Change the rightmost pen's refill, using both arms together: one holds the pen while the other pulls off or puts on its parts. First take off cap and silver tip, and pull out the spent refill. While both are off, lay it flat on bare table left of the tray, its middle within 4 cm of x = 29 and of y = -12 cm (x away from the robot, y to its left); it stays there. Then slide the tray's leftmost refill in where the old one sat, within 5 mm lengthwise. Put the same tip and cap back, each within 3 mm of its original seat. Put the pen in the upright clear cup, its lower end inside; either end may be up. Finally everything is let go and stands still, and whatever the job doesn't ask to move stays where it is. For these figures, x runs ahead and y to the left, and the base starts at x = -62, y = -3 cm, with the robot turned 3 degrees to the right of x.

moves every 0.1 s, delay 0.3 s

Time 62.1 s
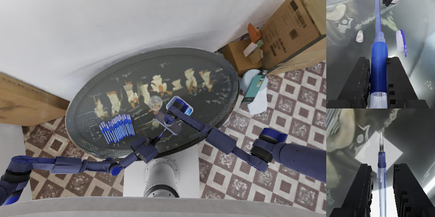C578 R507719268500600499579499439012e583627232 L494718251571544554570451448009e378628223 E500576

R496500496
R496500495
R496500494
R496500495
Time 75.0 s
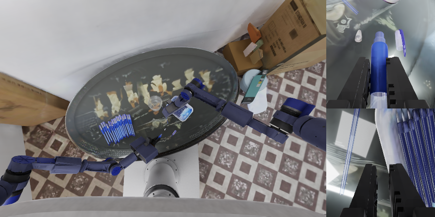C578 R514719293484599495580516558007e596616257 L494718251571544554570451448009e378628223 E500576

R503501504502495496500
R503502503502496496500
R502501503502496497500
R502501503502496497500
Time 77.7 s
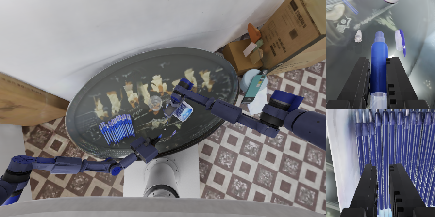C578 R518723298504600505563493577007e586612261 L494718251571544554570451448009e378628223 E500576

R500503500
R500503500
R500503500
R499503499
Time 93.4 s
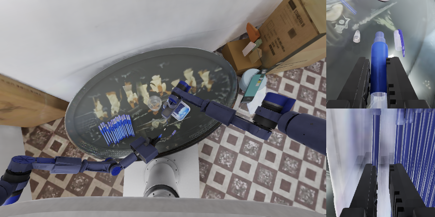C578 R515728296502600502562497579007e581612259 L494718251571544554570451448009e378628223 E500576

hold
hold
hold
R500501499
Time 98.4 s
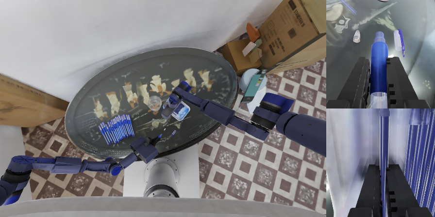C578 R513729296500600500562500578003e580612259 L494718251571544554570451448010e378628223 E500576

R503486499
R502487499
R502487500
R502492500
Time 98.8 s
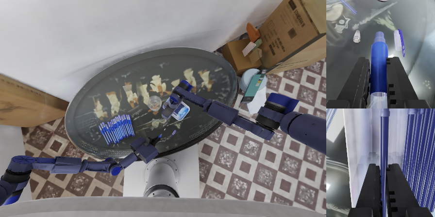C578 R514724294500600500562500578003e584613259 L494718251571544554570451448010e378628223 E500576

R502495497500503500497
R502494493500506500497
R501495494500511500497
R500497497500516500497
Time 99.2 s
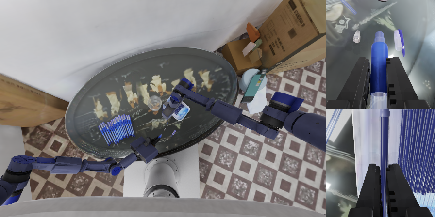C578 R515720294499600500564500577003e588613260 L494718251571544554570451448010e378628223 E500576

R500497496500517500497
R500498495500517500497
R500499494500517500497
R500500494500517500497
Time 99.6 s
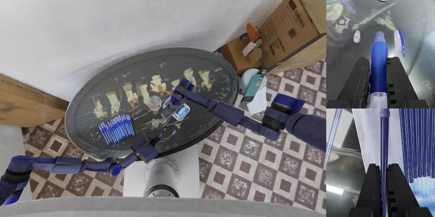C578 R515718292500600500578500562003e589615258 L494718251571544554570451448010e378628223 E500576

R500500494499517500497
R500500493499517500497
R500501493500516500497
R500501493500516500497
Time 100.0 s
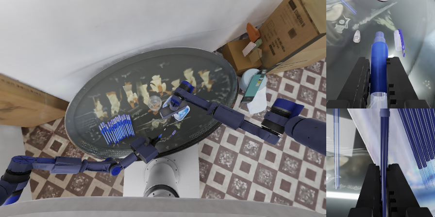C578 R515718289500600499592500540003e590617255 L494718251571544554570451448010e378628223 E500576

R500500493500517500497
R500500494500517500497
R500500493500517500497
R500500493500517500497
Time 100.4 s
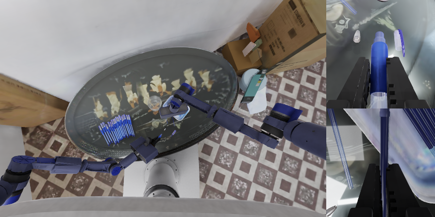C578 R514718286500600500599500515003e590619251 L494718251571544554570451448010e378628223 E500576

R500501493500517500497
R500501494500517500497
R500500493500516500497
R499500493500517500497
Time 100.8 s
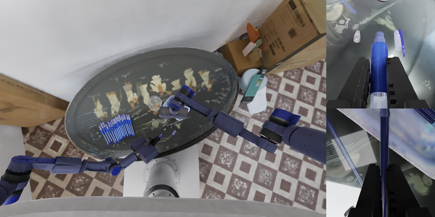C578 R514718284500600500599500488003e590621247 L494718251571544554570451448010e378628223 E500576

R497499494500516500497
R495498494499513500497
R495498495499510500497
R497499495500512500497
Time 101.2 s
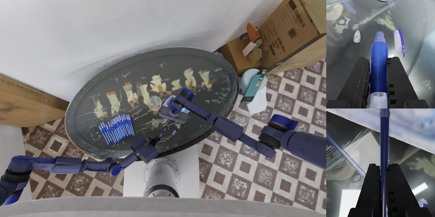C578 R515719281500600500593500464003e590623243 L494718251571544554570451448010e378628223 E500576

R499500494500515500497
R499501496500510500497
R498500497500503500497
R498500496500501500497
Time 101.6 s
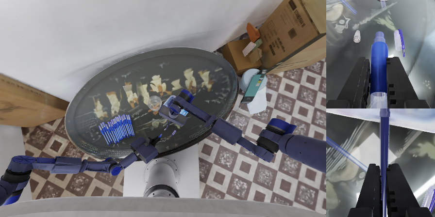C578 R514718279500600499584499446003e588624240 L494718251571544554570451448010e378628223 E500576

R498500496500502500497
R498500497
R498500497
R498500497500501500497
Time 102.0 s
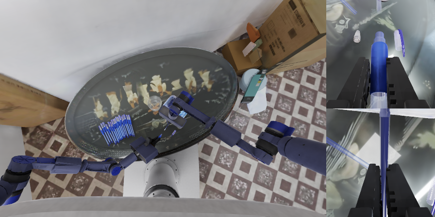C578 R513718277500600499582499443003e588625238 L494718251571544554570451448010e378628223 E500576

R498500497
R499500498
R499500498500501500497
R499500498
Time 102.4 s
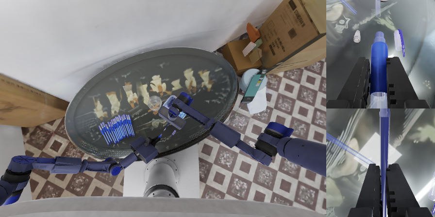C578 R512718276500600499581499442003e587625238 L494718251571544554570451448010e378628223 E500576

R499500498
R499499498500501500497
R499500498
R498500498
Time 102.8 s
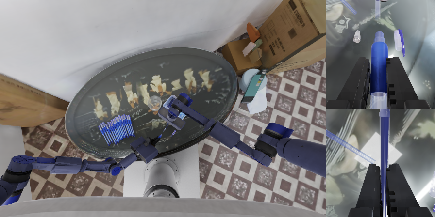C578 R512718276500600499581499441003e587626237 L494718251571544554570451448010e378628223 E500576

R498500498500501500497
R499500498
R499500498500501500497
hold
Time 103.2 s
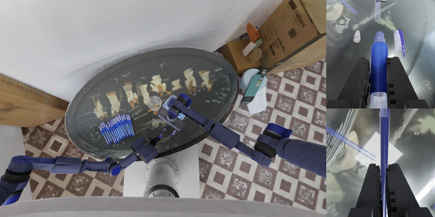C578 R511718275500600499580499440003e587626237 L494718251571544554570451448010e378628223 E500576

hold
hold
hold
hold
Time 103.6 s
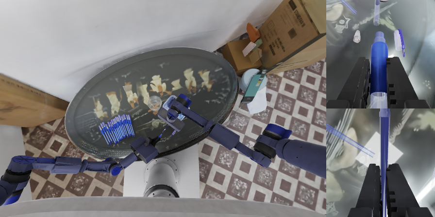C578 R511718274500600499580499439003e586626236 L494718251571544554570451448010e378628223 E500576

R500500498
R499500498
R499500498
R499500498
hold
R499499498
R499499498
R499500498
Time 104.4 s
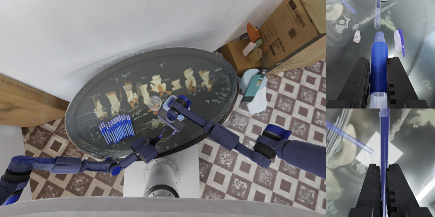C578 R510718273500600499580499439003e586626236 L494718251571544554570451448010e378628223 E500576

R499500498
hold
hold
hold
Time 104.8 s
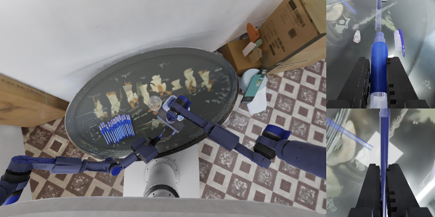C578 R510718272500600499580499439003e586626235 L494718251571544554570451448010e378628223 E500576

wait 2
R500500498
R499500498
R499500498
R498500498
R499501499
R499500499
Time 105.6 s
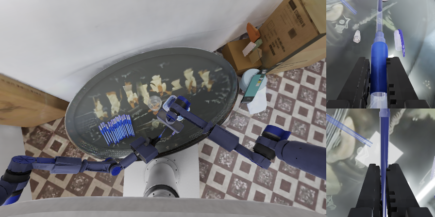C578 R510718272500600499580499439003e586626235 L494718251571544554570451448010e378628223 E500576

R499500498
R498500498
R499500498
hold
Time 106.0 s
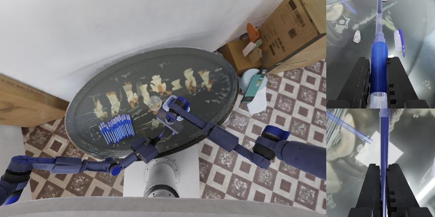C578 R509718271500600499580499439003e586626235 L494718251571544554570451448010e378628223 E500576

hold
hold
hold
hold
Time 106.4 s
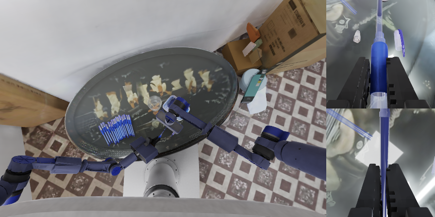C578 R509718271500600499580499439003e585626234 L494718251571544554570451448010e378628223 E500576

R499500498
R498500497
R498500498
R499500498
R499500498
R499500498
R499500498
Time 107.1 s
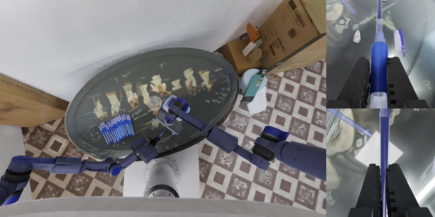C578 R508718270500600499580499439003e585626234 L494718251572544554570451448010e378628223 E500576

R498501497
R498500498
R498500498
R499501498
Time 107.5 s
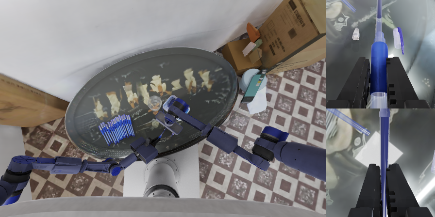C578 R508718269501600499580499440003e585626234 L494718250572545554570451448010e378628223 E500576

R499500497
R498500497
R498501498
hold
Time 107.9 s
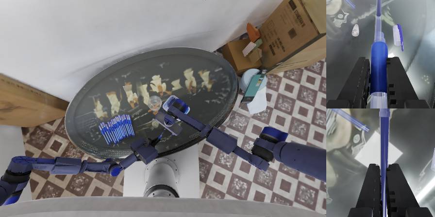C578 R508719269501600499579499439003e585626233 L494719250572545553570451448010e377628222 E500576

hold
hold
hold
R502500502
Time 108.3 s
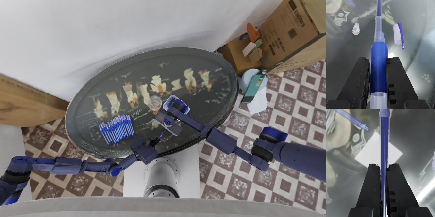C578 R508719269501600500579499439003e584626233 L494719250572545553570451448010e377628222 E500576

R504501504
R505501505
R505501505
R503501504
R503501504
R504501504
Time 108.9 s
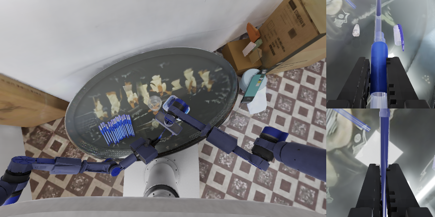C578 R508719269500600499580499440003e585626234 L494719250572545553570451448010e377628222 E500576

R504501504
R502501503
R502501502
R503500503
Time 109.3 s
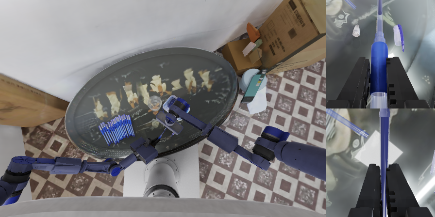C578 R509719270500600499580499440003e586626234 L494719250572545553570451448010e377628222 E500576

R503501503
R503501503
R502500502
R502500502
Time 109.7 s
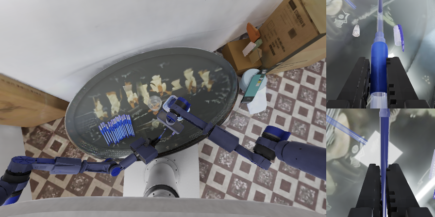C578 R510719271500600499580499440003e586626235 L494719250572545553570451448010e377628222 E500576

R501500500
R499500499
hold
R499500499
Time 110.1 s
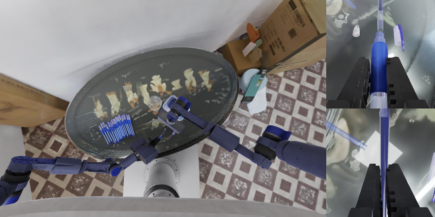C578 R511719272500600499580499440003e587626235 L494719250572545553570451448010e377628222 E500576

R499500498
R498500499
R499500499
R499499498
R498499498
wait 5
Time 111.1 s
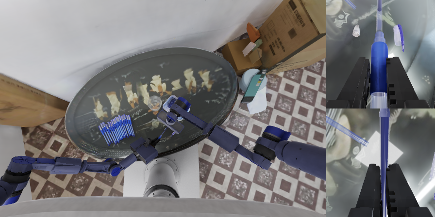C578 R510719271500600499580499439003e586626234 L494719250572545553570451448010e377628222 E500576

hold
R499501499
R499501498
R499500498
R499500498
R498501498
R498501498
R499501498
R499500498
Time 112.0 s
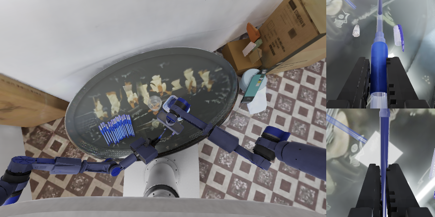C578 R510720270500600499580499439003e586626234 L494719250572545553570451448010e377628222 E500576

hold
hold
hold
hold
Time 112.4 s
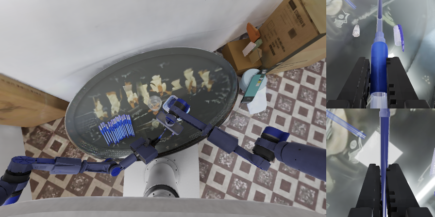C578 R509720269500600499580499439003e586627234 L494719250572545553570451448010e377628222 E500576

R499500499
R499500499
R499500498
R499500498
R498500498
R498500498
R498500498
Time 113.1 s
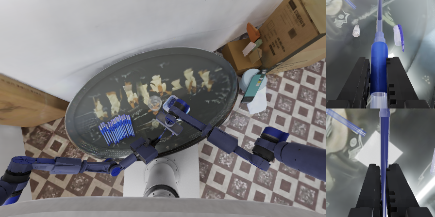C578 R509720269500600499580499440003e585627233 L494719250572545553570451448010e377628222 E500576

R499500498
R499500498
R498500497
R498500497
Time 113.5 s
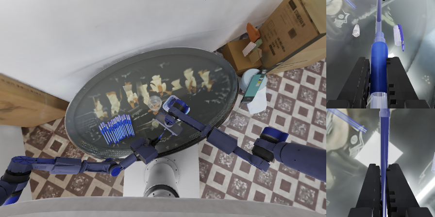C578 R508720269500600499580499440003e585627233 L494719250572545553570451448010e377628222 E500576

R498500498
R499500498
hold
hold
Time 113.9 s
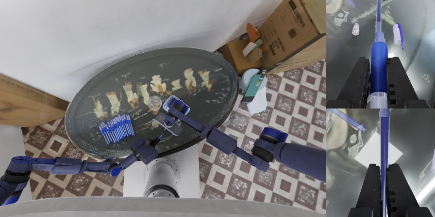C578 R508720268501600500580499440003e585627233 L494719250572545553570451448010e377628222 E500576

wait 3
R501500502
R502500503
R503499504
R504499504
R503500504
R502500503
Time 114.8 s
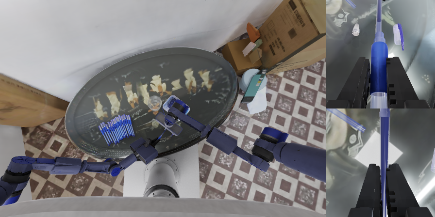C578 R508719269500600499580499439003e585627233 L494719250572545553570451448010e377628222 E500576

R502500502
R502500502
R502500503
R502500503
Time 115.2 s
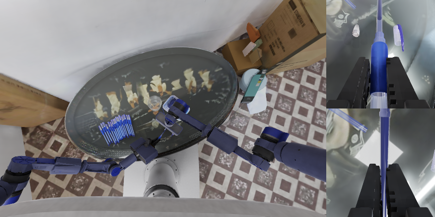C578 R509719269500600499580499440003e585627233 L494719250572545553570451448010e377628222 E500576

R502500503
R502500502
R502499502
R501500501
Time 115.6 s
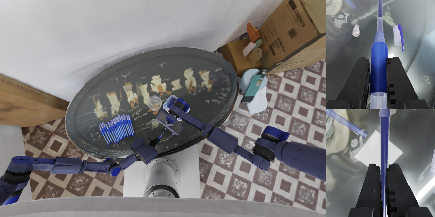C578 R509719270500600499580499440003e586626234 L494719250572545553570451448010e377628222 E500576

R499500499
R499500498
R499501499
R499501499
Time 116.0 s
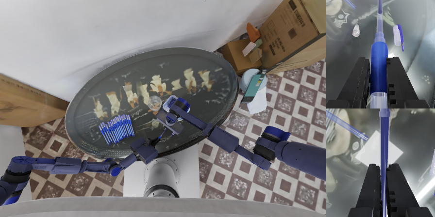C578 R510719270500600499580499440003e586626234 L494719250572545553570451448010e377628222 E500576

R498500498
R498500498
R499500499
R500500499
R500500500
hold
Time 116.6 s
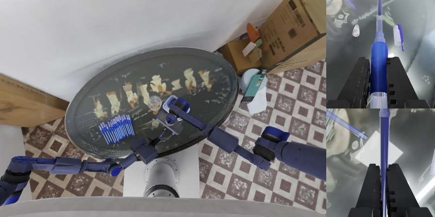C578 R509719270500600499580499440003e586626234 L494719250572545553570451448010e377628222 E500576

hold
hold
R499501500
R498500500
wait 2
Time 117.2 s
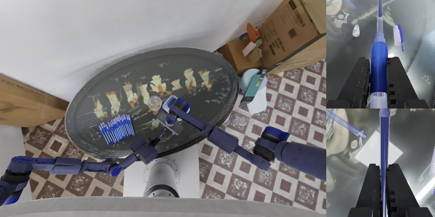C578 R509719269500600499580499440003e586627234 L494719250572545553570451448010e377628222 E500576

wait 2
R499501499
R499500498
R499500497
R499501497
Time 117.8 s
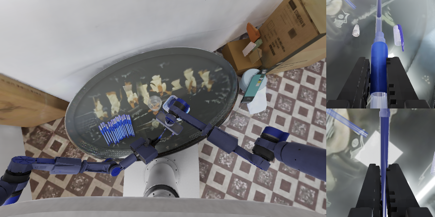C578 R509719269500600499580499440003e585626234 L494719250572545553570451448010e377628222 E500576

R499500498
R499500498
R498500498
R498500498
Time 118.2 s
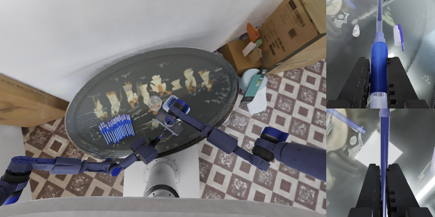C578 R509720269500600499580499439003e585627233 L494719250572545553570451448010e377628222 E500576

R499500498
R499501497
R498501497
R498500497
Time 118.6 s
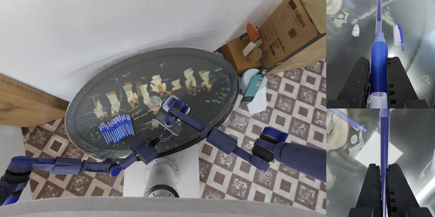C578 R508720268501600499580499440003e585627233 L494719250572545553570451448010e377628222 E500576

R498500497
R498500497
R498500498
hold
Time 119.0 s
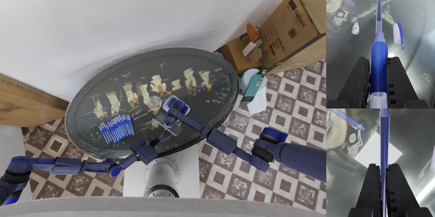C578 R508720268501600500580499439003e585627233 L494719249572545553570451448010e377628222 E500576

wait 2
R496500495
R493500490
R494500492
R494500492
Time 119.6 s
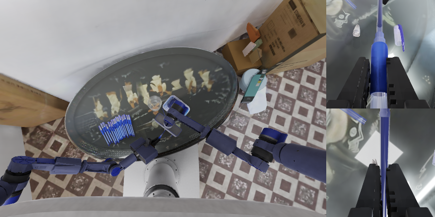C578 R506720266500600499580499439003e584627232 L494719250572545553570451448010e377628222 E500576

R492499491
R493499492
R494500492
R492500490
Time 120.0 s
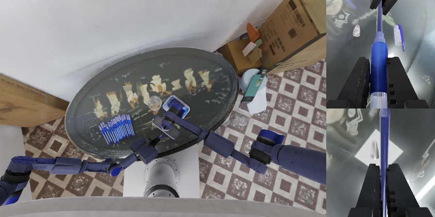C578 R504719262500600499580499440003e582627230 L494719250572545554570451448010e377628222 E500576

R494500492
R497499497500500500514
R500500500500500500508
hold
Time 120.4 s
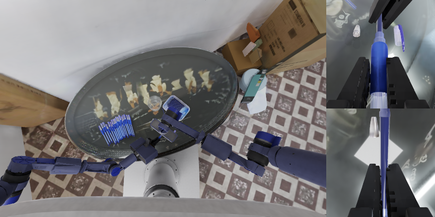C578 R501719259500600499580499440003e580627229 L494719250572545554570451448010e377628222 E500576

hold
hold
hold
R503500504
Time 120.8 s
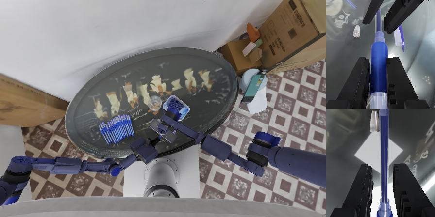C578 R501719259500600499580499440012e580627229 L494719250572545554570451448010e377628222 E500576

R506501508
R507502510
R506501510
R505501508
R505501507
R504501507
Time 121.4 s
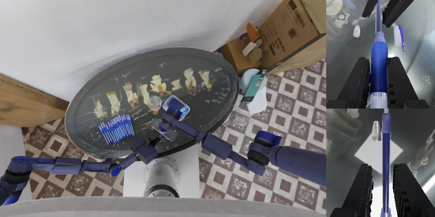C578 R502719262500600499580499440012e581627230 L494719250572545554570451448010e377628222 E500576

R503501505
R503501504
R504500504
R504500504
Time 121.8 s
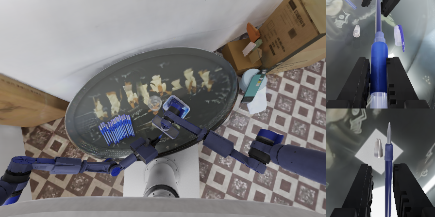C578 R504720264500600499580499440012e582627231 L494719250572545554570451448010e377628222 E500576

R503501504
R502501504
R502501504
R502501503
